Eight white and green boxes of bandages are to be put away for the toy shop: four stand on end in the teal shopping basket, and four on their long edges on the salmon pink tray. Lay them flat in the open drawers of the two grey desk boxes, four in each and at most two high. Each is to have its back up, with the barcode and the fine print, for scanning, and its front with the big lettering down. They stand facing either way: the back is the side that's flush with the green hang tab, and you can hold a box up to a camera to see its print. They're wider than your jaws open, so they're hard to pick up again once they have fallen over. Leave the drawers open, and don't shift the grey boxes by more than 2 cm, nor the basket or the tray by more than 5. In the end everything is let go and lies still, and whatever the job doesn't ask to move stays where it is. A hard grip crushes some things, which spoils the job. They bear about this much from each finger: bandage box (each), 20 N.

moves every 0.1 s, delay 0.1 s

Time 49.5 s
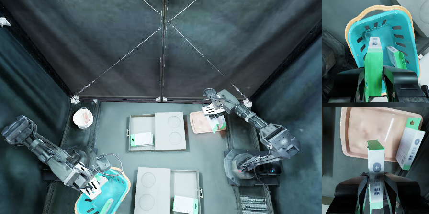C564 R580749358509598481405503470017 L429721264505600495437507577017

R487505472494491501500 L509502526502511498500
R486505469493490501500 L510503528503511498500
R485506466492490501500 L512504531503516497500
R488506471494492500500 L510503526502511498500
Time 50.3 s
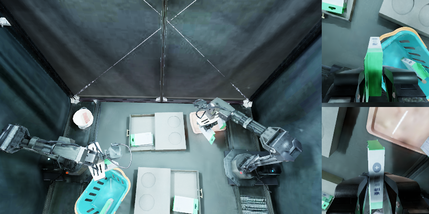C564 R569750341509595471413494451017 L437720285511599498470506595017

R486507466492490502500 L512506529503516497500
R489506472494492501500 L509506523502511498500
R488506470493491501500 L510507525503511498500
R487507466492490502500 L513507528503516498500
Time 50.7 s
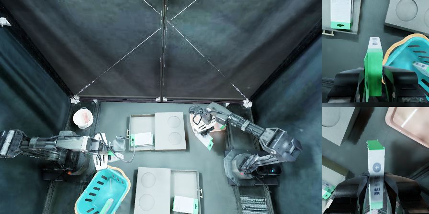C564 R564751333509594466418488444017 L441721295515599499486503599017

R490507471493491501500 L510507523502511499500
R488508469493490501500 L511507526503510498500
R486508466492490502500 L514507528504516497500
R489509471493491501500 L511506523503512498500
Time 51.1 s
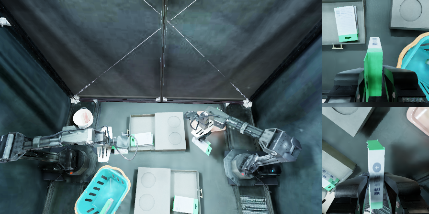C564 R558751325509592462425481436017 L445722305518598500505499600017

R489510470493491501500 L512506525503511497500
R487510467492490502500 L515506527503515496500
R490509471493492501500 L512504523502511497500
R490510469493492501500 L513504525503510496500
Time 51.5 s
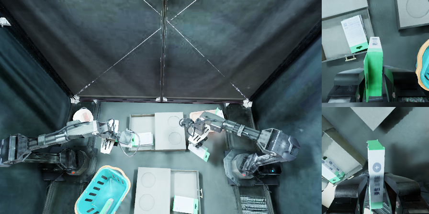C564 R553752316509590457433474431017 L449725315520598502522494597017

R488511466492490502500 L517506528504515496500
R490510471494491502500 L514505522503511496500
R490510469493491502500 L514505525504511496500
R488511467492491503500 L517507527505515495500
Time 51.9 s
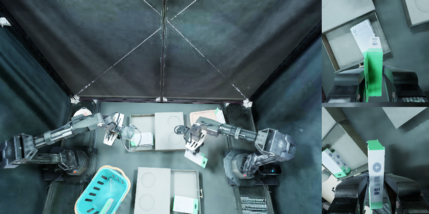C564 R548753307509588453441467426017 L454727325523597503538488592017

R491510472493493501500 L513505522503511496500
R491510470494492502500 L513506524503510496500
R489511467493490503500 L517508527505514495500
R491509472494492502500 L514507521504511496500
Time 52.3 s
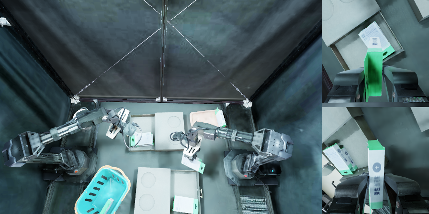C564 R543755299509585449450459424017 L458730334527596504553482583017

R491510471493492502500 L514508523504511496500
R488511470493491504500 L517511526505515495500
R490508475494493503500 L513508521504510496500
R489509473494492504500 L513510521505510495500
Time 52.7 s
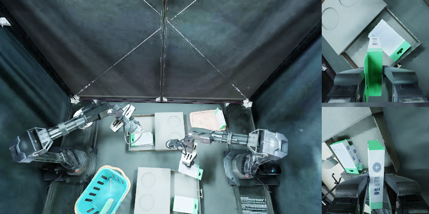C564 R539757290510582444459452422017 L463735343531595505566475571017

R487510472493491505500 L516514523507515495500
R487512469492489507500 L517519526508517494500
R488514468492489507500 L517521526508517494500
R490516471492490507500 L515523521508517494500
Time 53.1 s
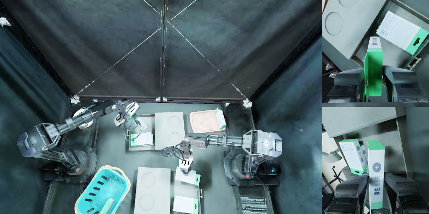C564 R534760281510579439472444422017 L468741352536593506578466553017

R493518475492490507500 L513524516508517494500
R496520479492490508500 L511526510508516494500
R500522481492491507500 L508528505508516495500
R504523483493492505500 L507527501508515496500
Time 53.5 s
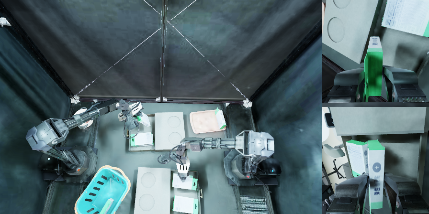C564 R530765274508575434489435425017 L474749359544590508585456528016

R505523484494494503500 L507527499508514496500
R506521485496496501500 L508525498506511496500
R506519486497497499500 L508524496504508497500
R507516487497498498500 L506521496501504498500
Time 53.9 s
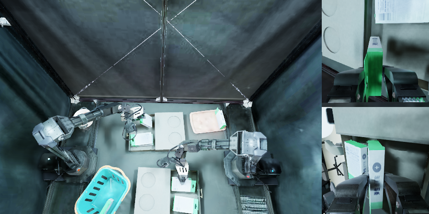C564 R529771271507572431498431428017 L477758361549587509587450505016

R508515489498498498500 L506518496
R508512490498499498500 L504513494
R508509491498499497500 L503509494
R508507491498499497500 L501505493
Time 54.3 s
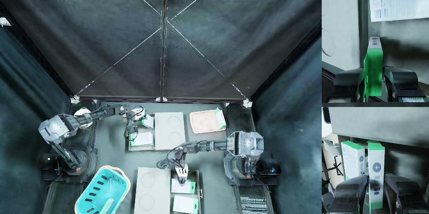C564 R529774270507572431499430428017 L479763362550586509586449503016

R508506493499499498500 L501503493
R507506493499499498534 L501501492499500500534
R508505492498498497534 L501501492499500500534
R508504493498498498522 L500501492499500500523
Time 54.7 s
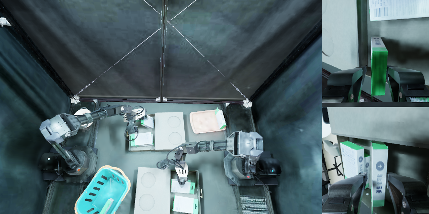C564 R529775269507572431498430428037 L479764362550586509586449503036

R507504494 L500501492499500500505
R504503497 L500500493
R502502498 L501498496
L500497498
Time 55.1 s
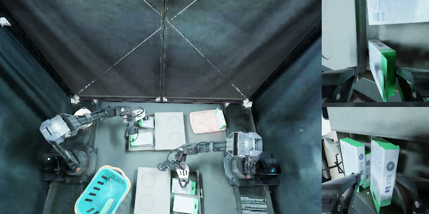C564 R530776268509570430498429429049 L479765360550586508586450503049

R500500502505500500500 L495499499
R500501504509500499500 L491502499500500501500
R500500506514500500500 L485507500500500502500
R498498507517500501500 L482509502501500503500
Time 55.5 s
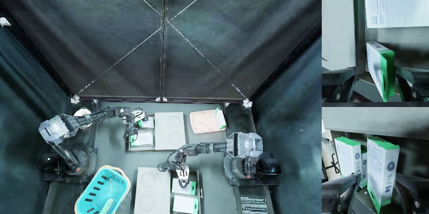C564 R531777268511575434497434425049 L478766359549587508587450503049

R497497509519500502500 L479509504501500504500
R497498510519500502500 L478509504500500504500
R496497511519500502500 L477504503500500505500
R495495512518500502500 L477500503500499506500
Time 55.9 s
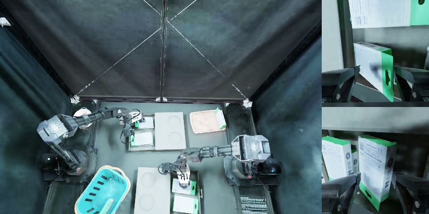C564 R532778271513587452496452412049 L472769359546589508589454503049

R494487512517499503500 L477494502500499507500
R492480511515499503500 L477490502500500508500
R492469510514499504500 L478479503500500511500
R493461510512500503500 L481470504500500513500
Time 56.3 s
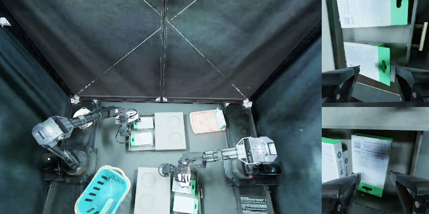C564 R533775275514594470497470405049 L465766358538592507592462504049

R492458509511500504500 L488462506501500513500
R492459508509500503500 L492460505501501513500
R493471505506500503500 L498473503502502508500
R493483504503500503500 L500486503502502503500
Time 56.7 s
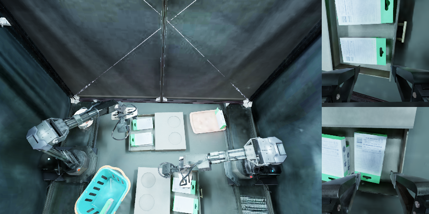C564 R533763277514597481498481402049 L460755358523597506597477505049

R493490503502501503500 L501494505
R492492502501501504500 L501496505
R492491501501501504500 L502495505
R492491501501501504500 L502495505
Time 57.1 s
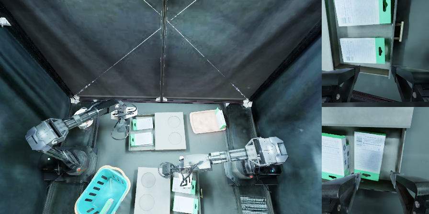C564 R533762278514597483499483402049 L460754358521597506598478504049

R493494501 L502497504
R496497501 L501499503
R498498501
hold
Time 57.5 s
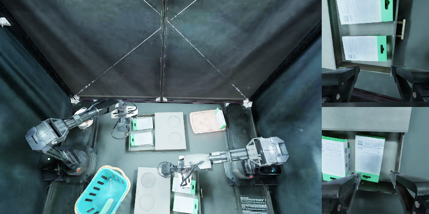C564 R531760278511598483499483401049 L461753359522597507597478504049

hold
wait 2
R507500510500503499500 L497497488500501501500
R514500520500506499500 L495494476500502501500
R523501529501509498500 L493492463500504502500
